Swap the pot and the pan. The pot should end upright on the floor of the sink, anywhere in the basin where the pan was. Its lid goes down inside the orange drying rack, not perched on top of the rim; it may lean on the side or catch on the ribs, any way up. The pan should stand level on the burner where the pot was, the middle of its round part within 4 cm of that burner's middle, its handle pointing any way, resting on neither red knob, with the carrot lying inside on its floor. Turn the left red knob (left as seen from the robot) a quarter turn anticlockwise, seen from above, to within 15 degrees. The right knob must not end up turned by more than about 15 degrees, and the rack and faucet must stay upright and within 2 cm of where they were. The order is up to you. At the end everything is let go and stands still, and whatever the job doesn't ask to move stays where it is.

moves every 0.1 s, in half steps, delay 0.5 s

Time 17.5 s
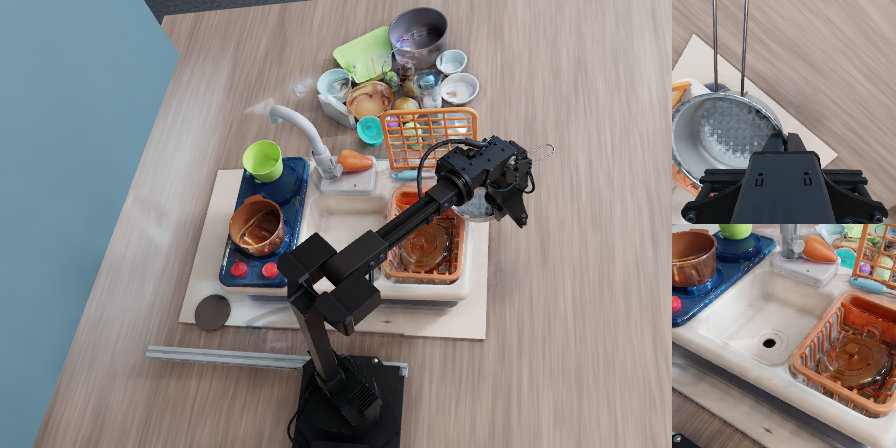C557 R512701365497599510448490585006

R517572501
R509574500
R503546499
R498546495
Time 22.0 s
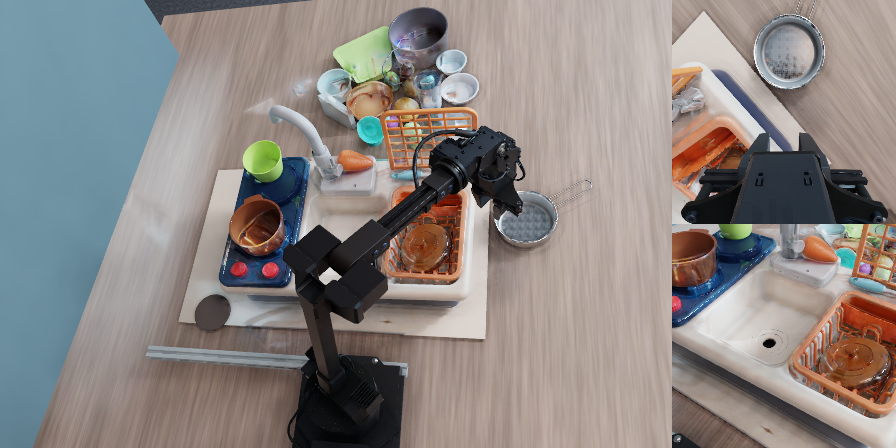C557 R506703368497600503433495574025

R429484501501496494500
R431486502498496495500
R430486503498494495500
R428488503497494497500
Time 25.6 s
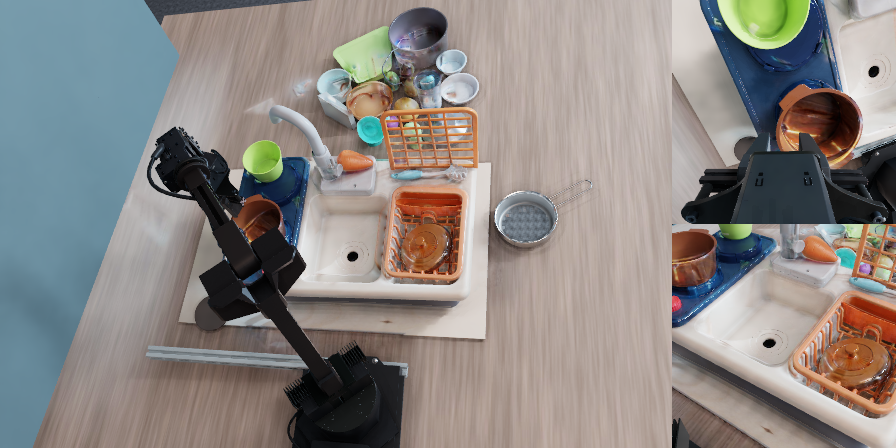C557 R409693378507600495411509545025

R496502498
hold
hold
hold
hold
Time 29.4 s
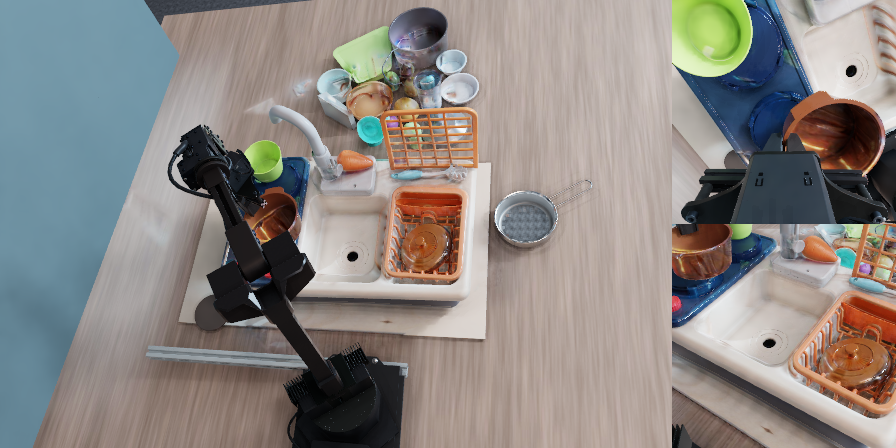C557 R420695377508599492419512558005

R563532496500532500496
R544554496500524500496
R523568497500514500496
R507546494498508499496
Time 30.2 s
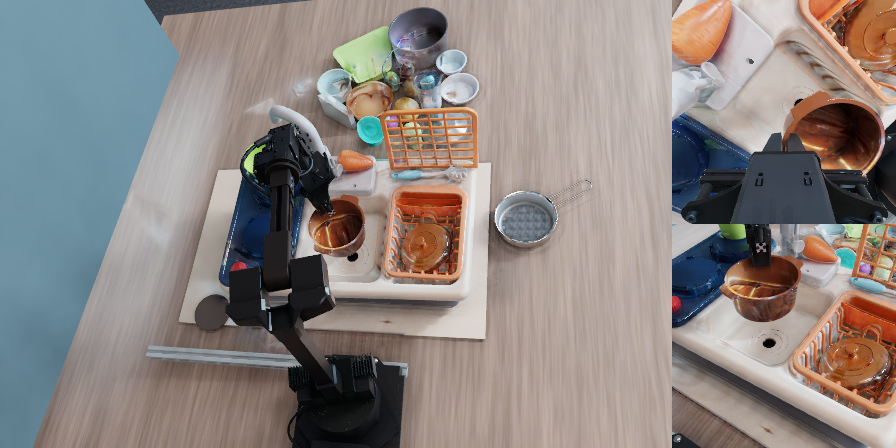C557 R445702376504600492447509584005

R503528497498506499496
R503530497
R504528495
R504524495
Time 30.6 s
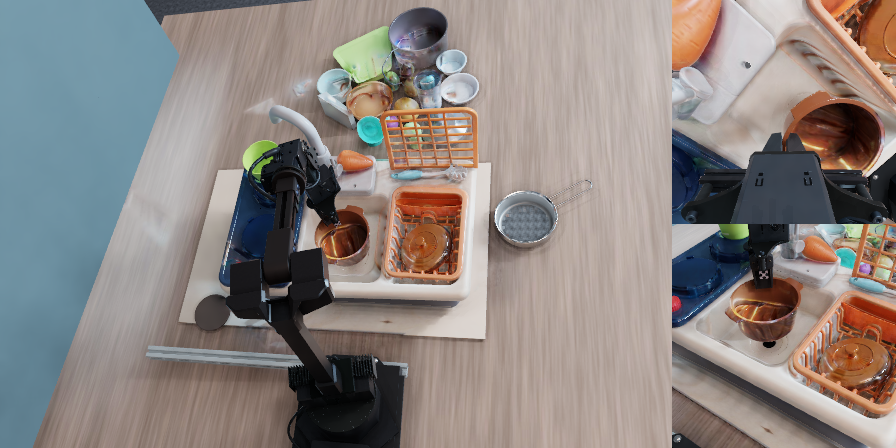C557 R445710376504600493447508584005

R502524496
R502524496
R504522495
R503520497
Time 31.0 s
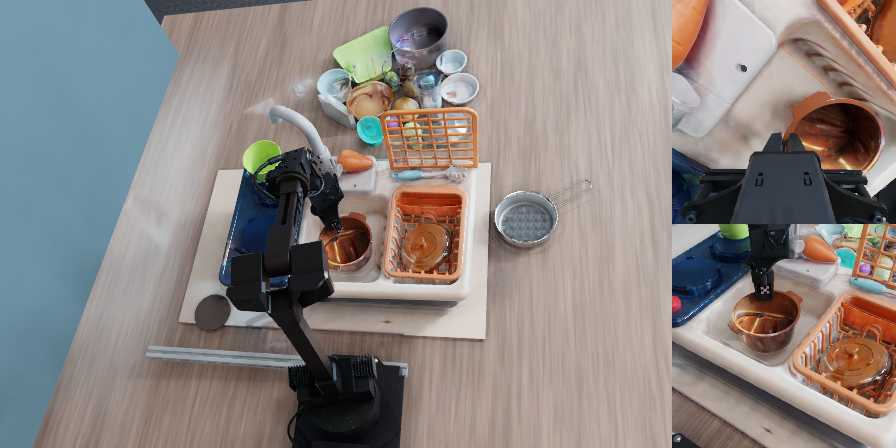C557 R445715376503600492447508584005

R503514497498504499521
R503510497498504499521
R504508495499506497515
R502508495
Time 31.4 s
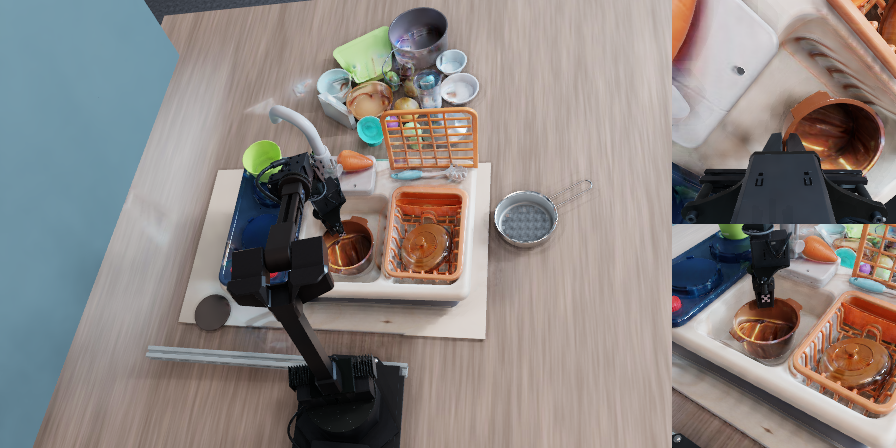C557 R445718376503600492447508585005

R502510496
R501508498
R503504499
R502504496
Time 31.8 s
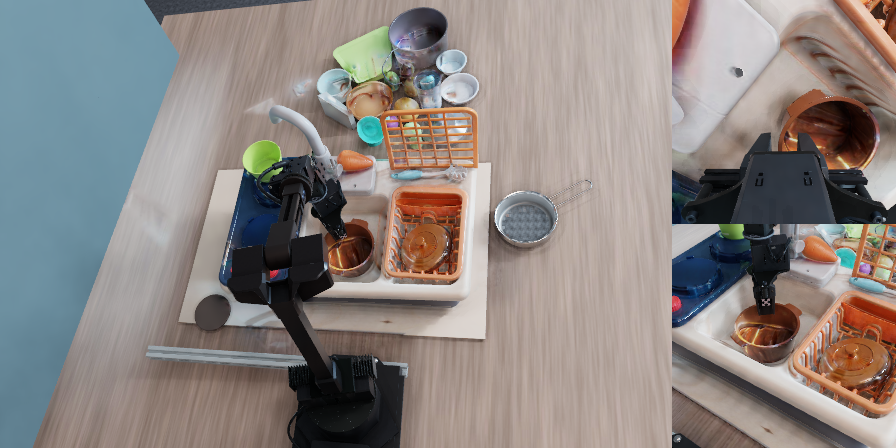C557 R445719376503600492448508585024

R501504498
hold
hold
hold
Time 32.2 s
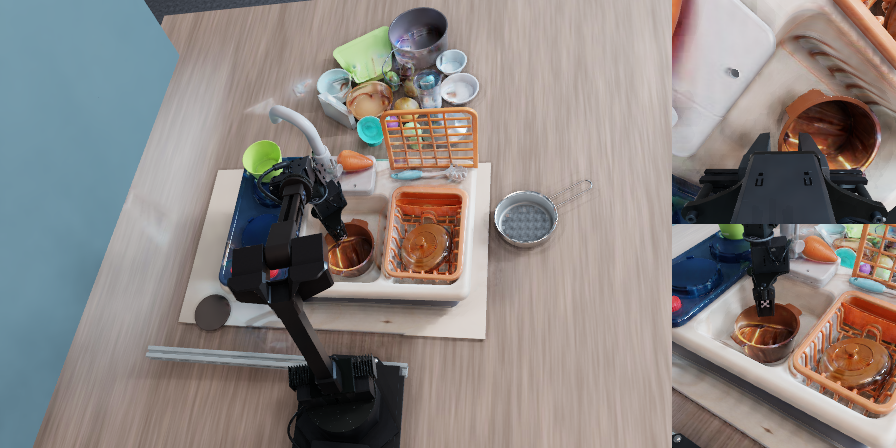C557 R445719376503600492449508586025

hold
R498476504
R497450507502502501500
R495436506504504502500
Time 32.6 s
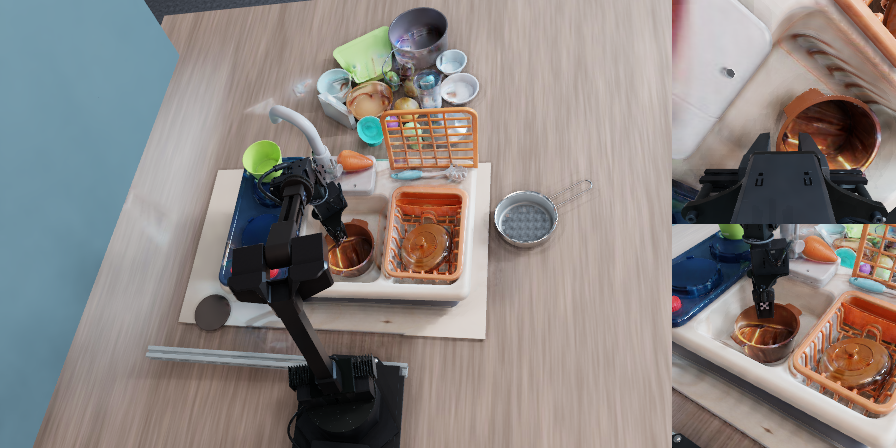C557 R445720376503600492450509586025

R491426511507504503500
R478428505509506504514
R468434499507506503514
R449450488506502505508
R437468478506502505500
R434480470505502504500
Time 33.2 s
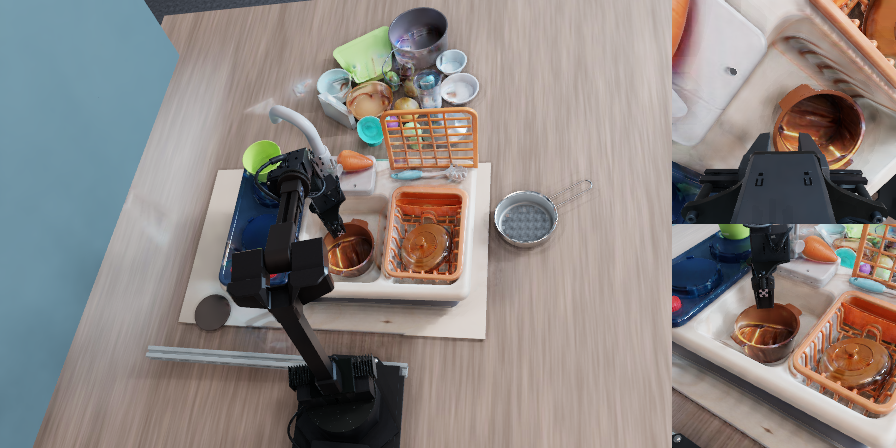C557 R446713376504599490451511587025

R436488467503500503500
R437492465503500503500
R436490467505502504500
R436490467
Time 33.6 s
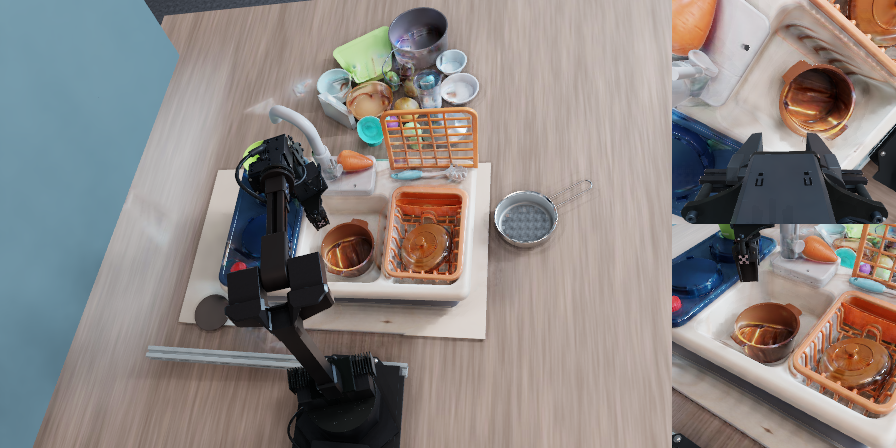C557 R440703375502600494456506590038

R434490466505500504500
R434492466505502504500
R438494467
R459494479
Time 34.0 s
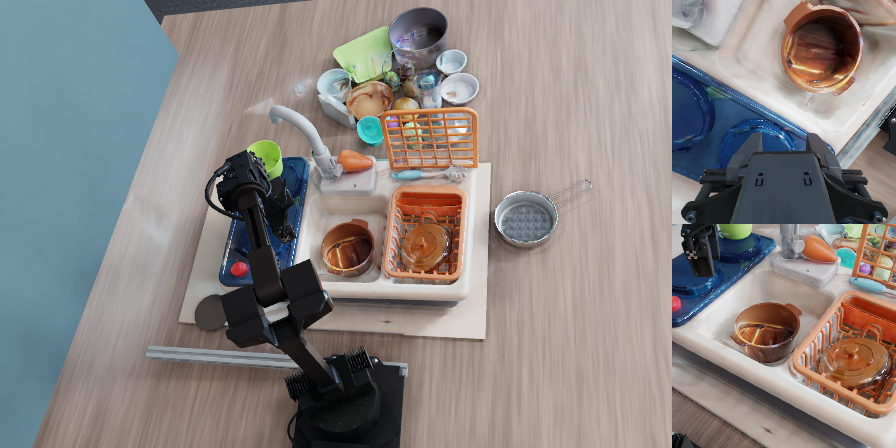C557 R428702369501600496459504591038

R472510485503498503500
R474522486
R473524481501500503500
R483514488
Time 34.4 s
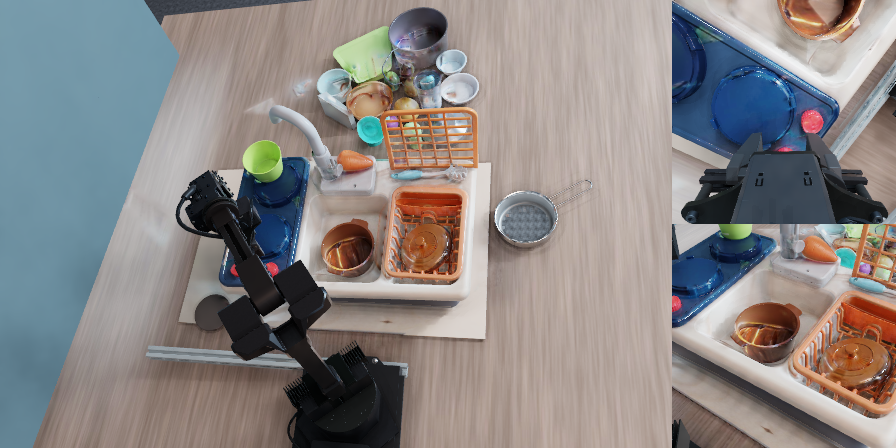C557 R415701363500600499462501592038

R492516494
R495518498
R497518497
R495516496
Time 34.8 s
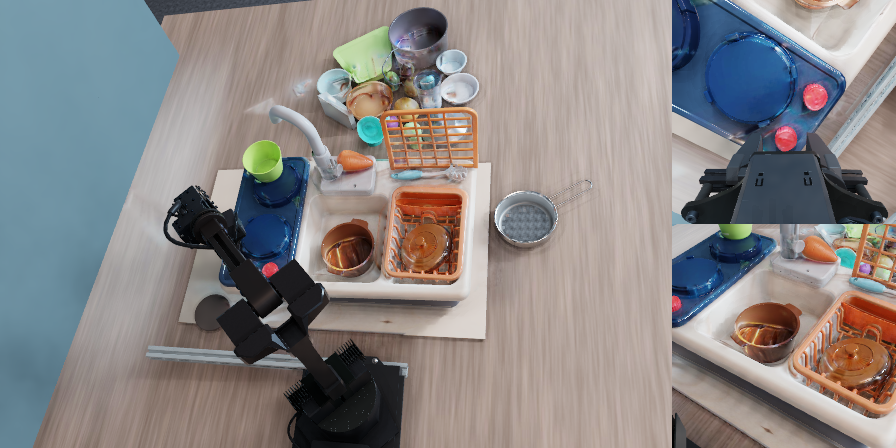C557 R410703361498600502463497593038

R497514497
R497514497
R495516496
R495510496
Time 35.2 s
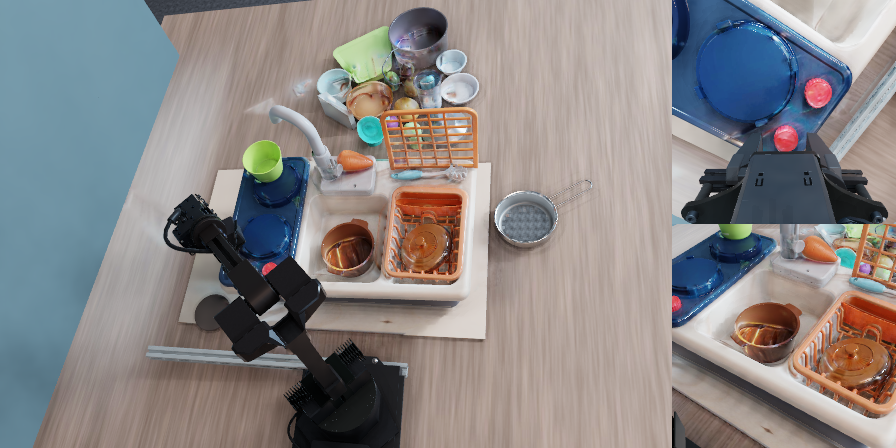C557 R408706360497600502463497593038

R497504497499498502462
R497500497500498500462
R497500497500498500476
R496498498499500502478
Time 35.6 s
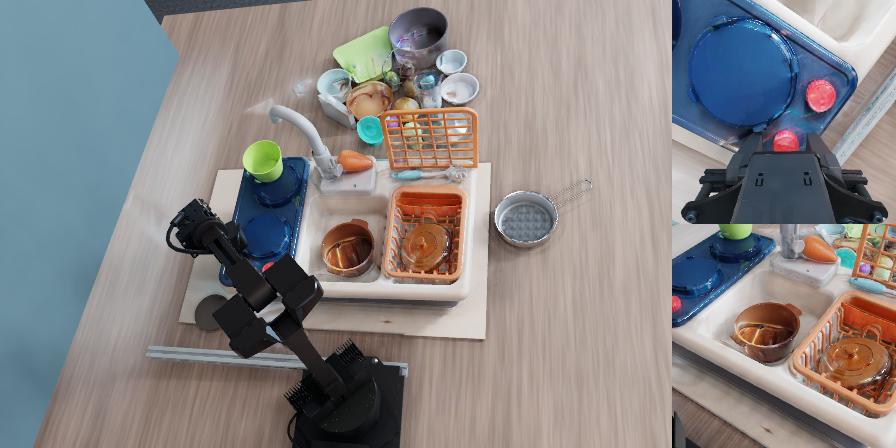C557 R408709360497600502463497593038

R495500498499500502478
R497500497500498500478
hold
hold
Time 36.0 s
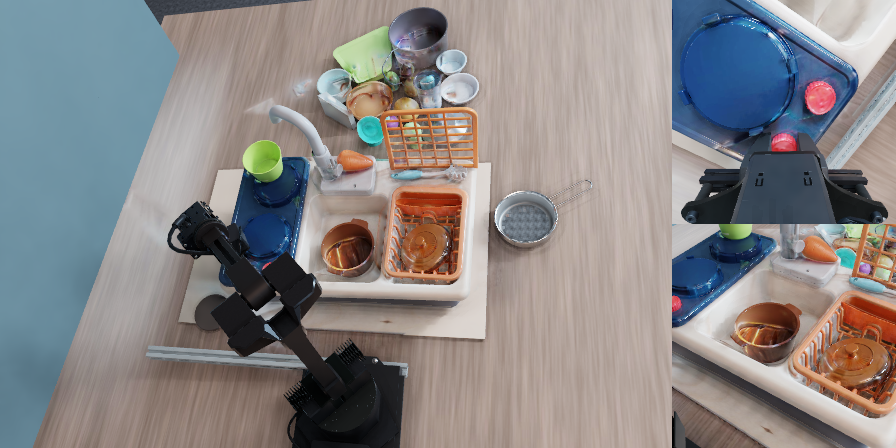C557 R408711360498600502463498593023

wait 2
R498500499500454500490
R498500499501410503490
R500500500501390503490
R501500498500390500490
R499500497500388500490
R501500498500388500490
R502500496500388500490
R502500496498388499490
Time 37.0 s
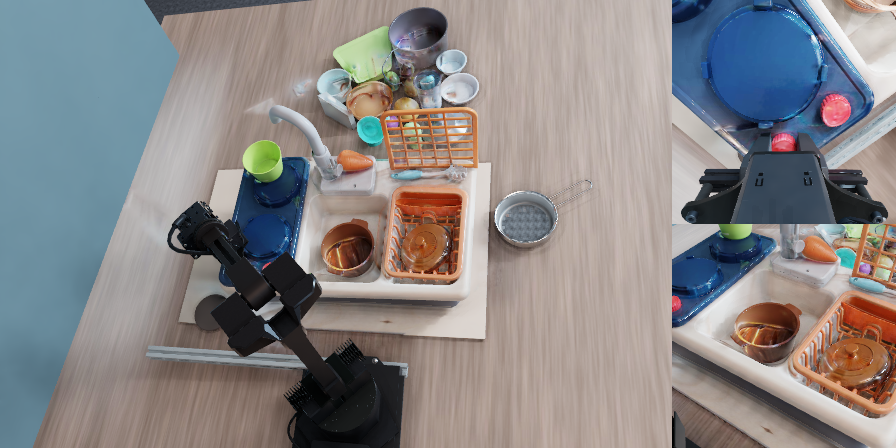C557 R408711361497600502429497570023

R503500497499436497490
R503500497499482497490
R503500497497494497515
R504500495497494497515
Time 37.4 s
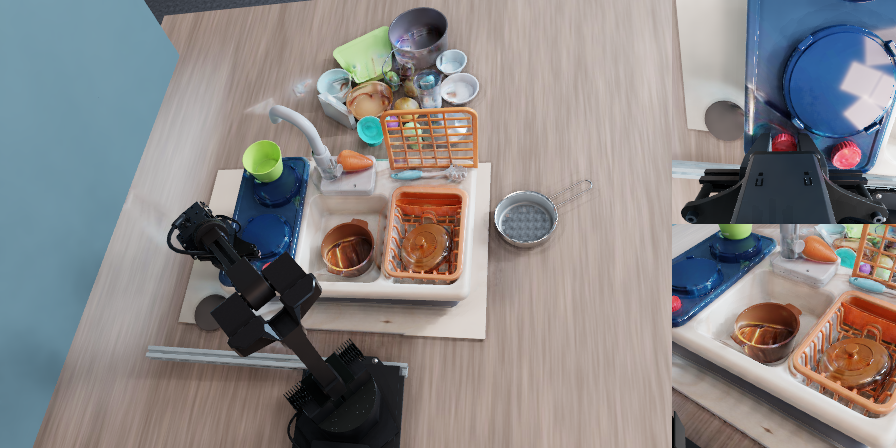C557 R407710362496600502400496495023

R502500495497494497512
R506500501
R504498502
hold
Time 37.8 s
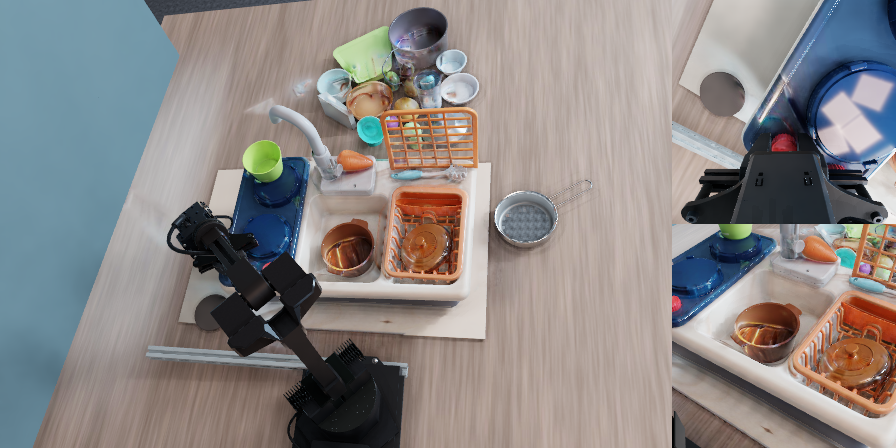C557 R406710362496600501408497460024

hold
hold
hold
hold
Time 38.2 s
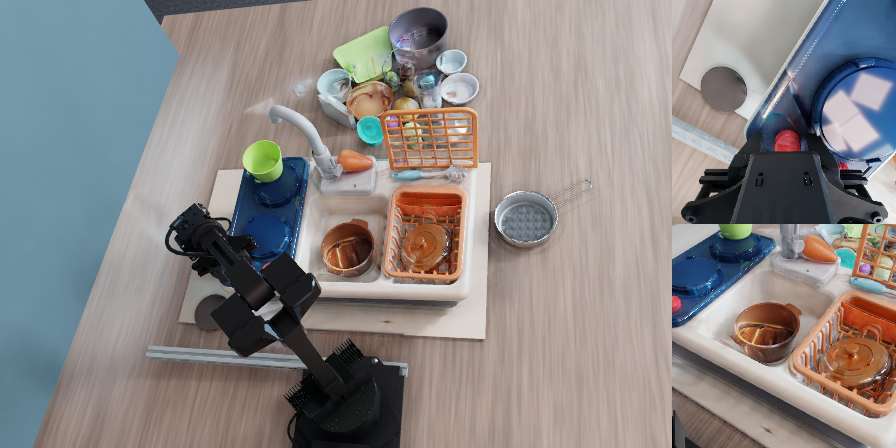C557 R406710361497600500409497458036

hold
R502474501500502500500
R502446501500506500500
R518440508503512503492
R537446510506518507492
R559468511504522506495
R568488509504522506500
R572498506503520503500
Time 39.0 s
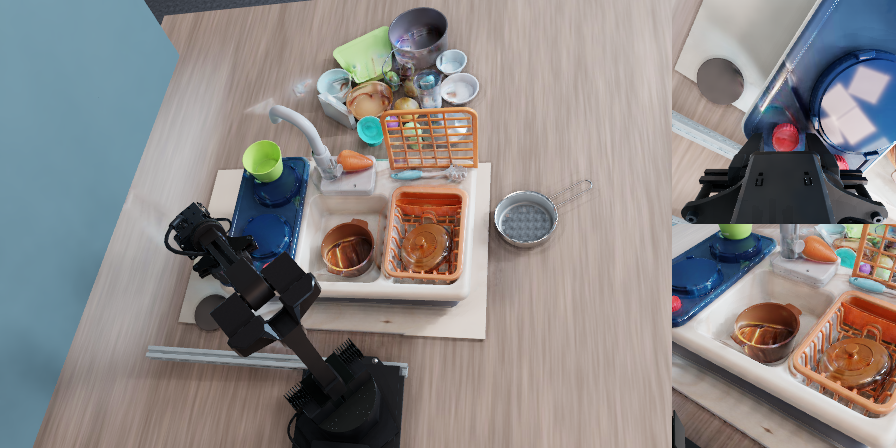C557 R407709360500600496409498458036

R570500505503518503500
R573498504502518505500
R573500504502520505500
R572500506503520503500
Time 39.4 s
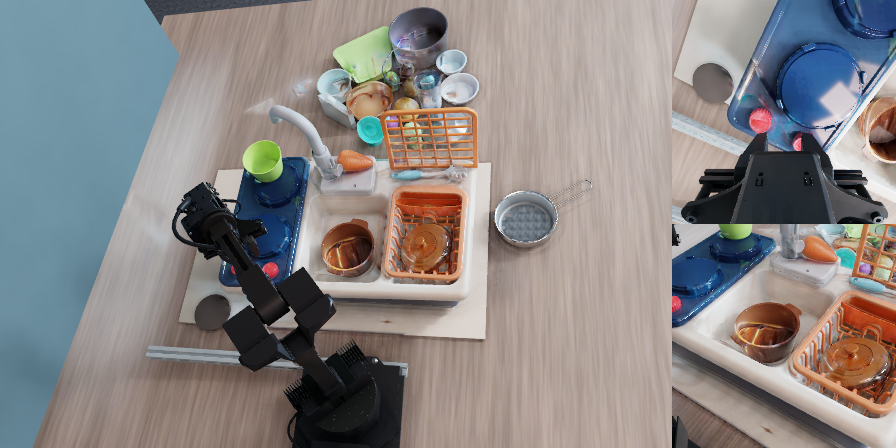C557 R415701362498600499406498467029

R570500505503520503500
R570500505503520503500
R572500506505522504500
R571500508505522504500
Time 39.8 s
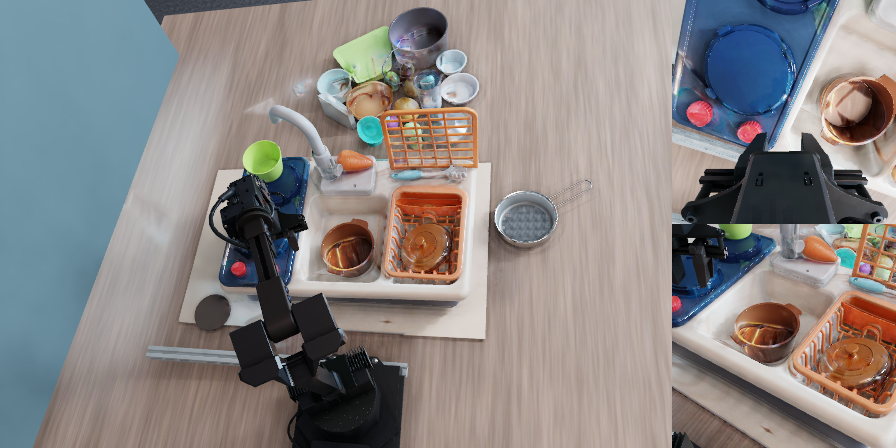C557 R431702363498600498403497478029

R569500507505520504500
R571500508505520504500
R570500510505520504500
R570500514505520504500
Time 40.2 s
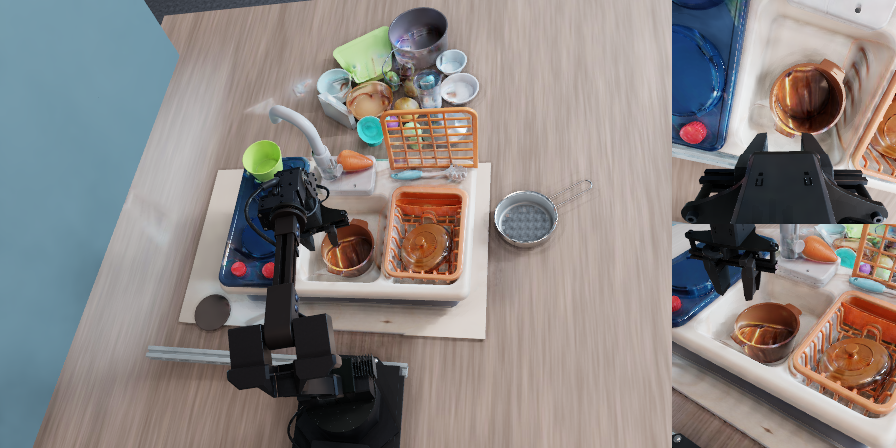C557 R446702364497600498401497490029

R571502513503520503500
R572502511504520502500
R572500511504520502500
R572500511503520503500
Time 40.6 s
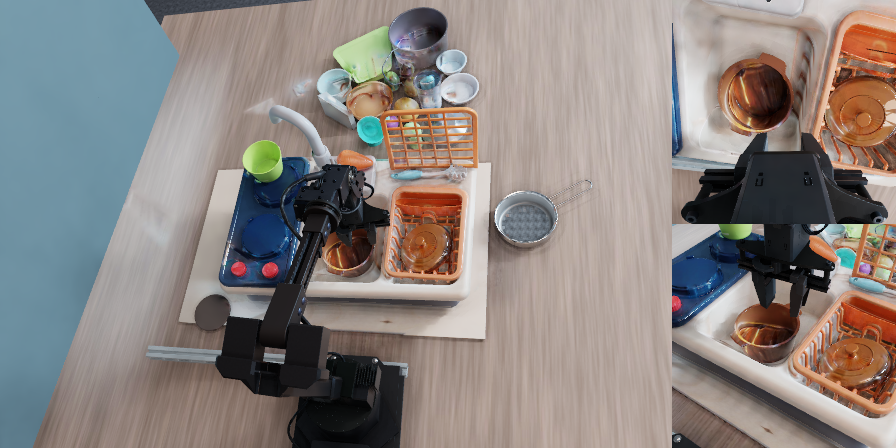C557 R461703363495600499400495502029

R572502511503520503500
R572502511504518502500
R572504511503516503500
R573502513503516503500
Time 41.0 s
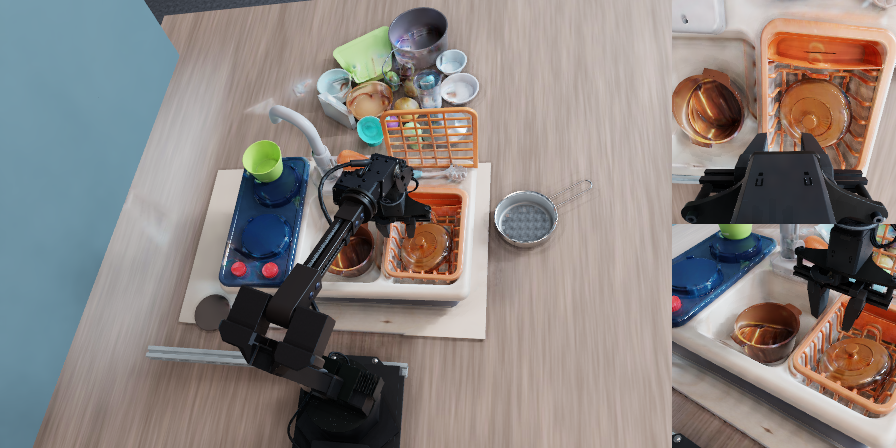C557 R475703365494600500401494514029

R575504514502514501500
R573504513502512501500
R572504515503510503500
R571506517503508503500
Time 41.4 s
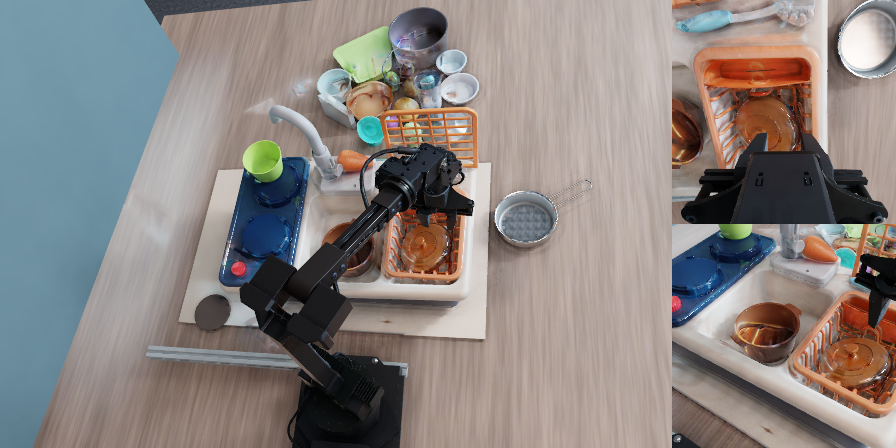C557 R490704367493600502404493525029

R572508520502506501500
R572510522
R570510521
R569520518
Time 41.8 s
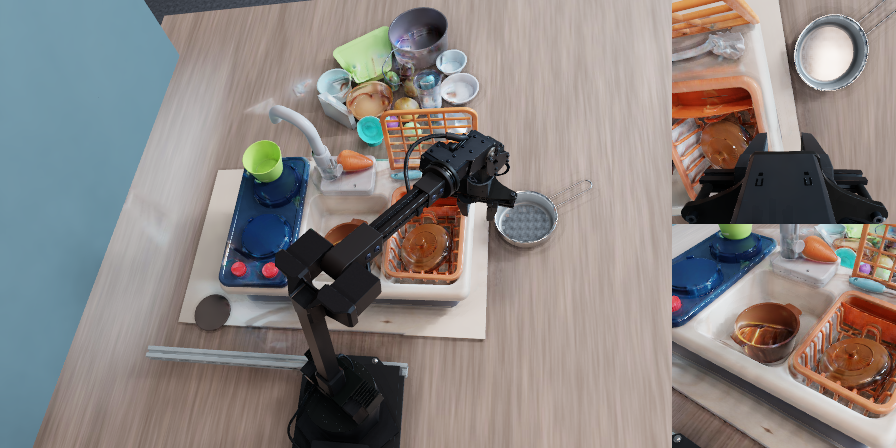C557 R505704369492600503406492533029

R567528517
R551546512
R536560508
R519536502
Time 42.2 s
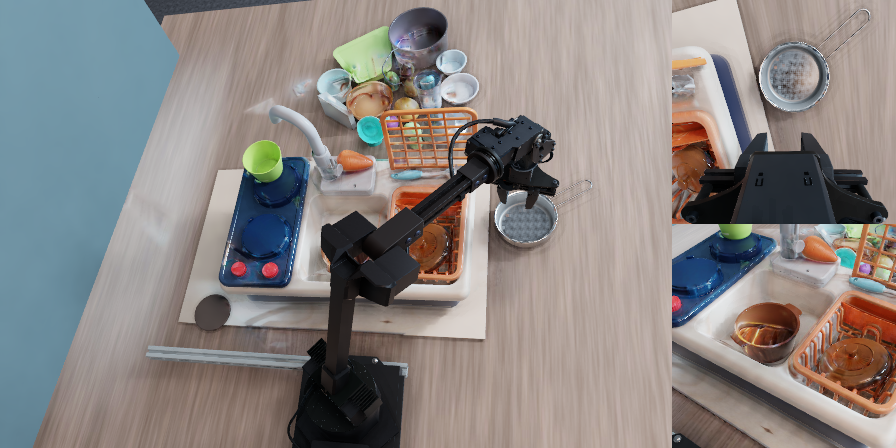C557 R519706373491600503407491535029

R511534500
R508536501504502495500
R507538499
R503530497
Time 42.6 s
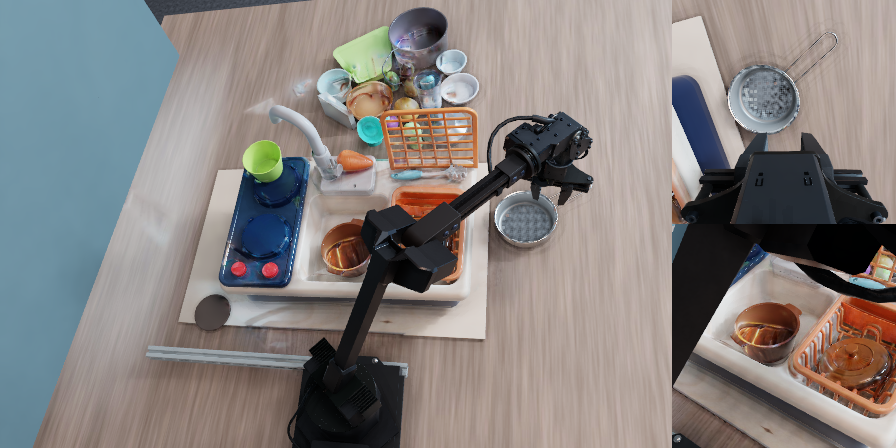C557 R530713376490600502407490535029

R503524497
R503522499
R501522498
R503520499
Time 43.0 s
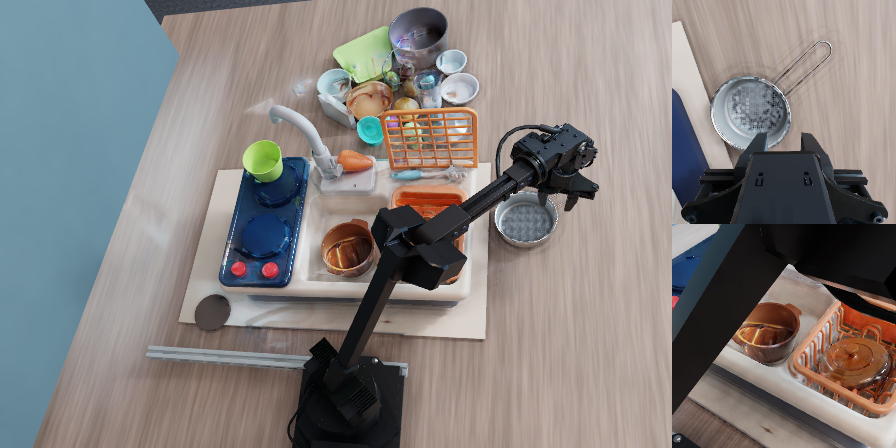C557 R532720377492600503407492535029

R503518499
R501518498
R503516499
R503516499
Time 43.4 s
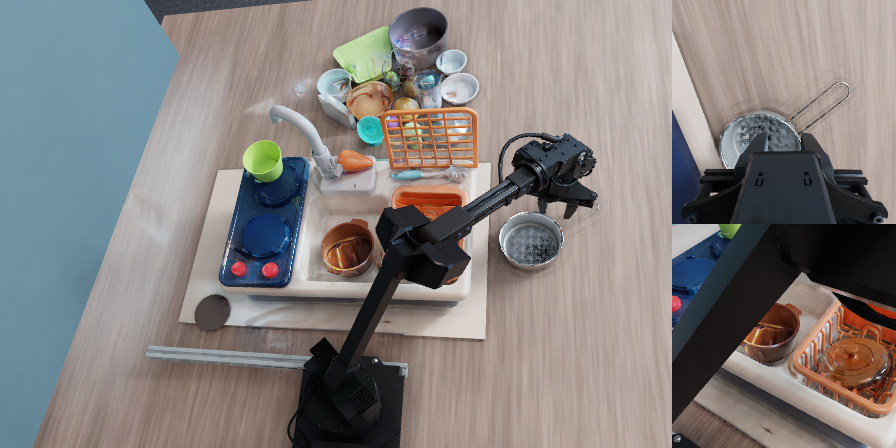C557 R532725376492600503407491535029

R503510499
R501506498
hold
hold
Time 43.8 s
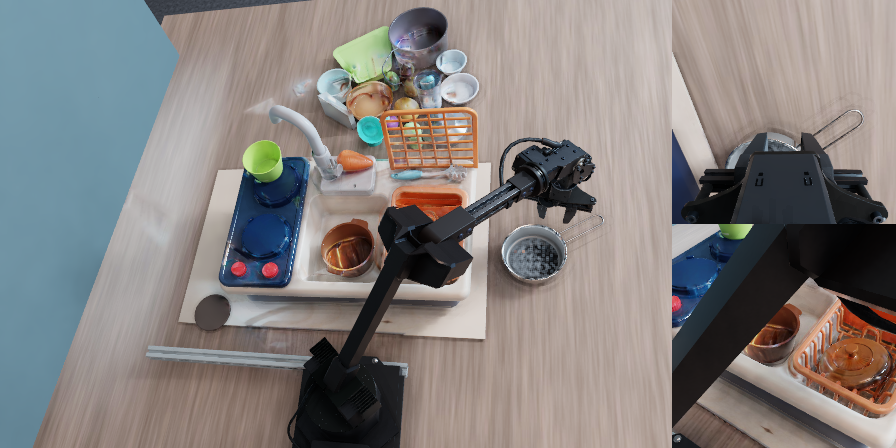C557 R532728376492600503407491535029

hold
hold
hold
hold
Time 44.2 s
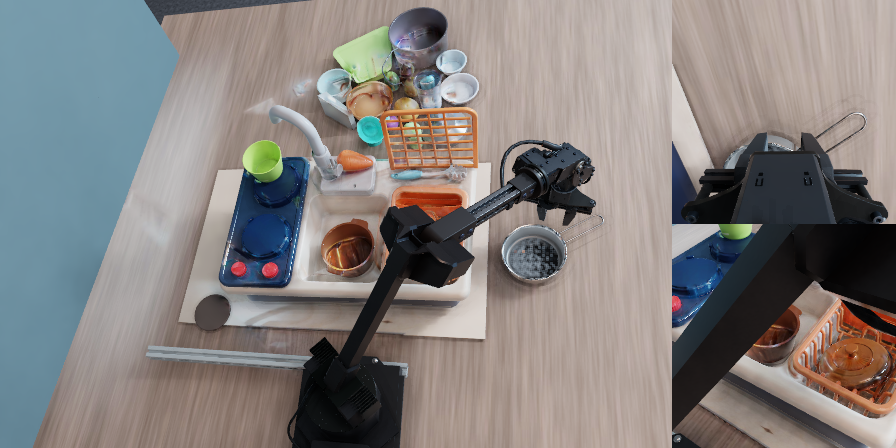C557 R532730376492600503407491535029

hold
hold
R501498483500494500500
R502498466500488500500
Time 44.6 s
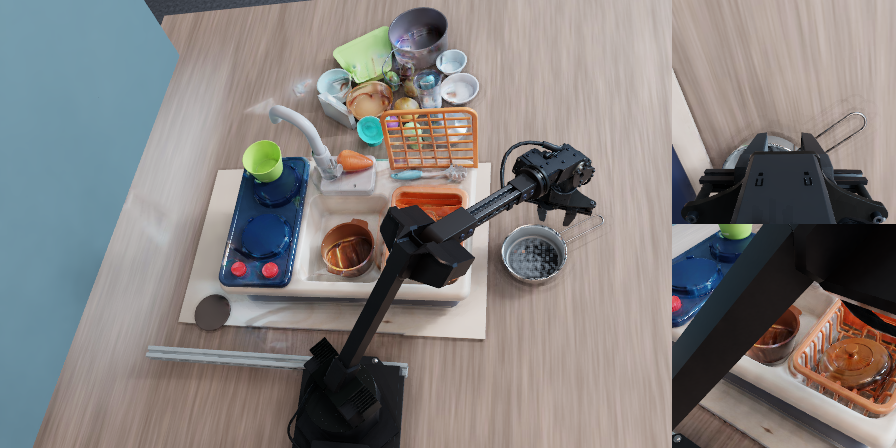C557 R532730376492600503407491535029

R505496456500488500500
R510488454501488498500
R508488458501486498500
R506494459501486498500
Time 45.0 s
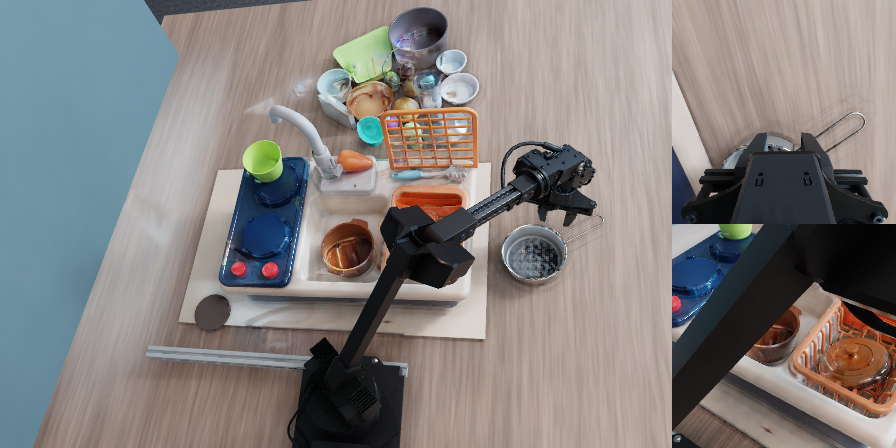C557 R532731376492600503406491534029

R503508473501492498500
R500520485
R498524495
R497528497
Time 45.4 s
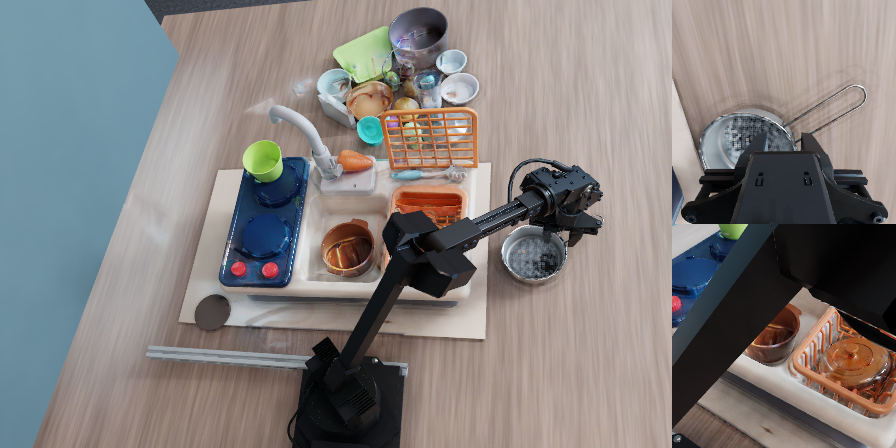C557 R532732367489599501404489525029

R501514498499498497471
R499508497497498501471
R500504500500500500485
R500502500500500500495
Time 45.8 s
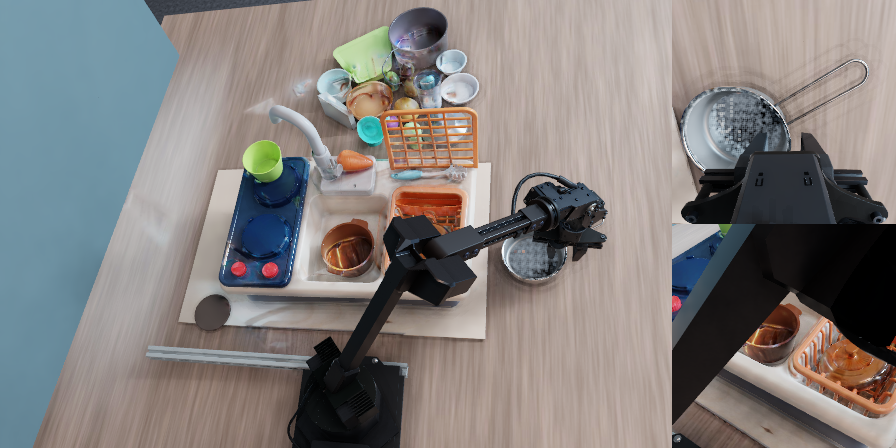C557 R533734362490599502403490520029

R501500498498500499495
R501502498498500499495
R503478517
R504458530
